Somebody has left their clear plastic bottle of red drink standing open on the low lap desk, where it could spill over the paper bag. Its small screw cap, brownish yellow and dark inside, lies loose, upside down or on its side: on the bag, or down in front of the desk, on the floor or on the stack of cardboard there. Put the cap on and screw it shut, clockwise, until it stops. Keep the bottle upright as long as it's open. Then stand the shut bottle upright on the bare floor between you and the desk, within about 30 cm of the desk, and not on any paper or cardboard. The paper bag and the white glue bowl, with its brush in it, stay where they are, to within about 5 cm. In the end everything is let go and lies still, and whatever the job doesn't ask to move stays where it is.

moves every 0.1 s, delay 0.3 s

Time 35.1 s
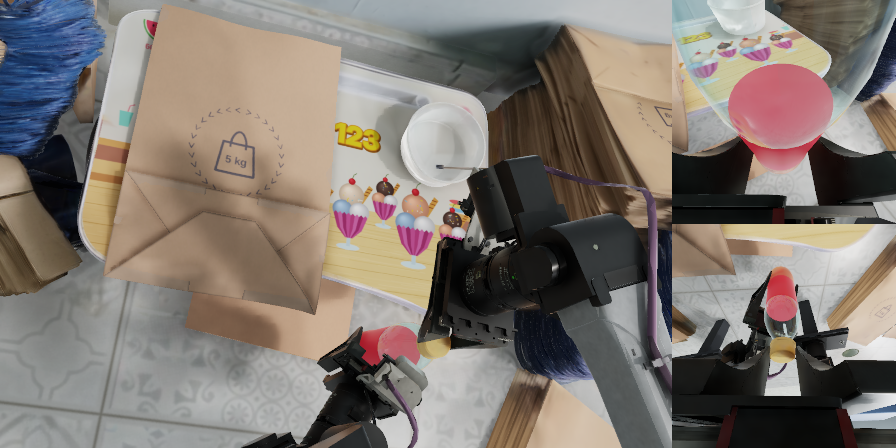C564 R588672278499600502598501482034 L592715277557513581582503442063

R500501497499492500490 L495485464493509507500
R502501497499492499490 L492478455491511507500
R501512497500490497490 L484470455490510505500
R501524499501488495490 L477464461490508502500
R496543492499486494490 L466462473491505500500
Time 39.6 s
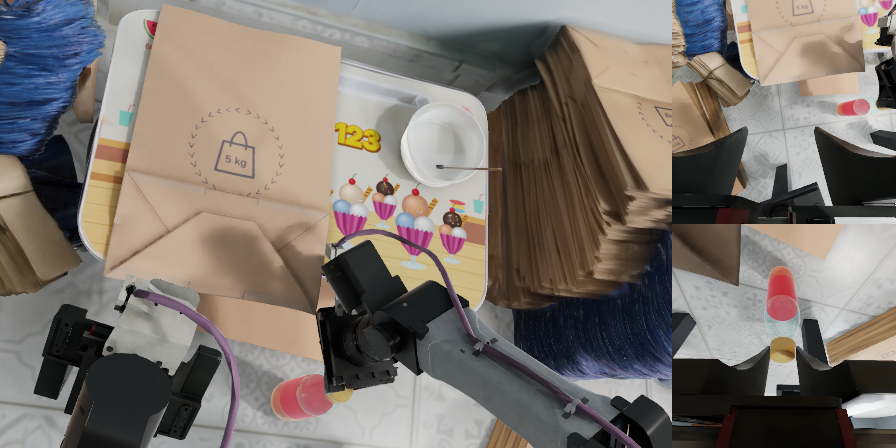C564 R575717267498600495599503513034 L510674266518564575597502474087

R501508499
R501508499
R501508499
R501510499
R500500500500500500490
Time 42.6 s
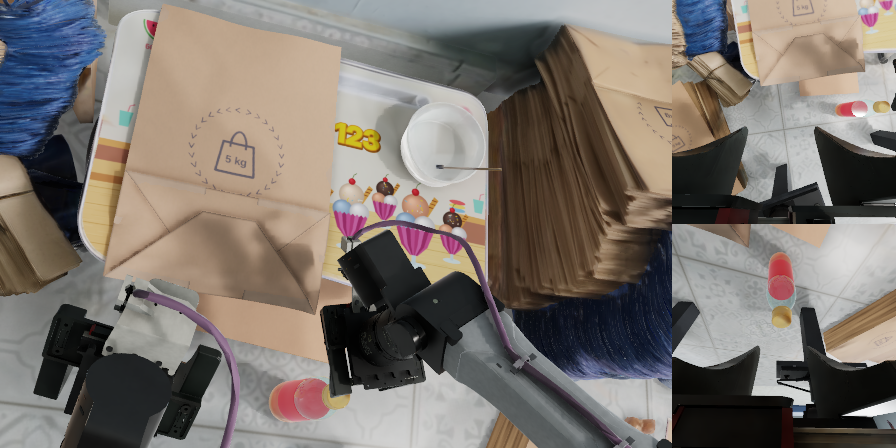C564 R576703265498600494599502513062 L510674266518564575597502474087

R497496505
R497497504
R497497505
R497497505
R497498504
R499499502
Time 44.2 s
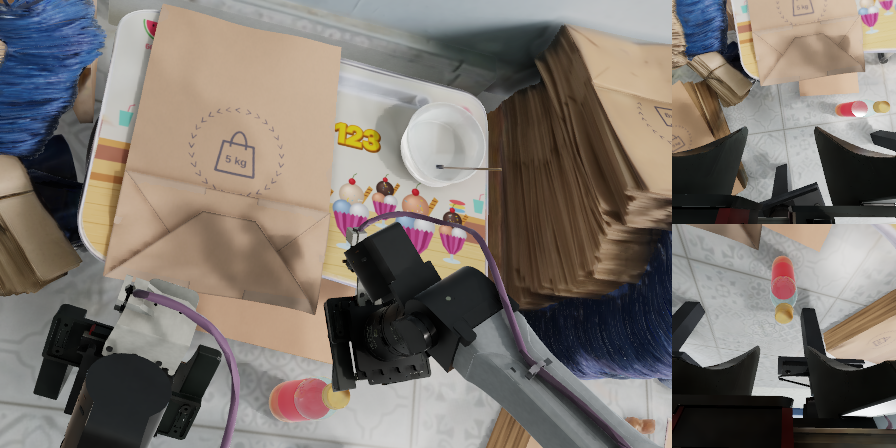C564 R575699267497600496599503513062 L510674266518564575597502474087

hold
hold
hold
hold
hold
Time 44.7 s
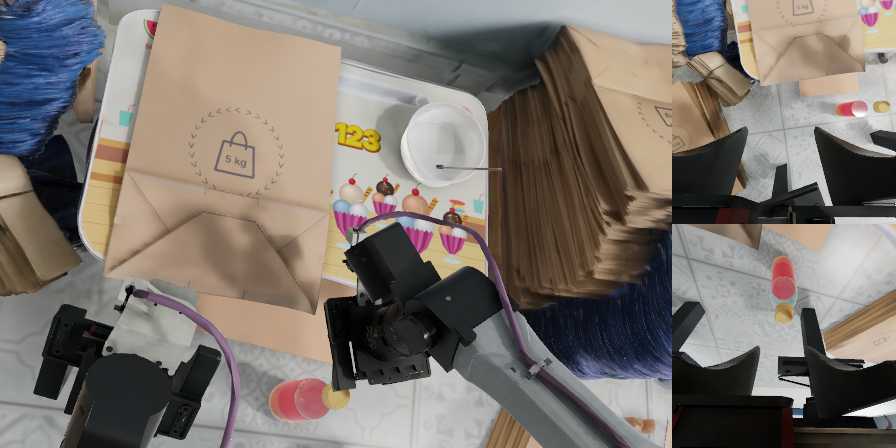C564 R575699267497600496599503513062 L510674266518564575597502474087

done
